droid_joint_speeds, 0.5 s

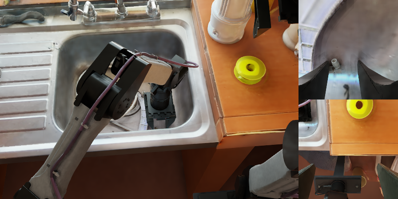R joints -12 85 110 -88 -6 -11, 271 -278 265, 46 1 -89, 0 -100 -1, 87. L joints -41 151 100 -41 0 -42, 296 -63 -191, -4 3 -100, 1 -100 -3, 40. Camera -117 4 701, 50 -4 -87, -8 -100 0

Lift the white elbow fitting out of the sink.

[0.00, 0.00, 0.00, 0.00, 0.00, 0.00, 0.00, 0.00, -0.06, -0.10, 0.05, -0.01, -0.03, 0.54]
